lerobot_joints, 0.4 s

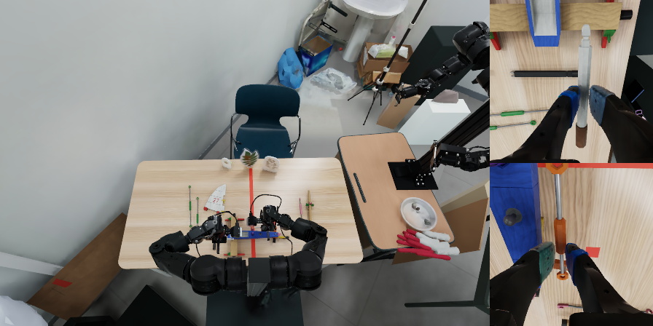R joints 44 26 -75 79 40 34 -72, 253 -83 60, -2 0 -100, 100 -3 -2, 8. L joints -45 -55 73 117 -54 -32 77, 187 131 140, -3 -9 -100, -100 4 3, 9. Camera -97 46 1329, 49 -3 -87, -4 -100 1
{"right_j1.pos": 44.3, "right_j2.pos": 25.8, "right_j3.pos": -75.5, "right_j4.pos": 79.5, "right_j5.pos": 40.4, "right_j6.pos": 34.2, "right_j7.pos": -71.5, "right_grip.pos": 9, "left_j1.pos": -44.7, "left_j2.pos": -55.4, "left_j3.pos": 73.1, "left_j4.pos": 116.7, "left_j5.pos": -53.6, "left_j6.pos": -32.2, "left_j7.pos": 76.7, "left_grip.pos": 10}

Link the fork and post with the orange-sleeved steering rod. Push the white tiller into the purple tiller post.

{"right_j1.pos": 44.3, "right_j2.pos": 26.1, "right_j3.pos": -75.1, "right_j4.pos": 79.8, "right_j5.pos": 40.8, "right_j6.pos": 33.9, "right_j7.pos": -72.5, "right_grip.pos": 0, "left_j1.pos": -44.7, "left_j2.pos": -55.4, "left_j3.pos": 73.1, "left_j4.pos": 116.7, "left_j5.pos": -53.6, "left_j6.pos": -32.2, "left_j7.pos": 76.7, "left_grip.pos": 0}
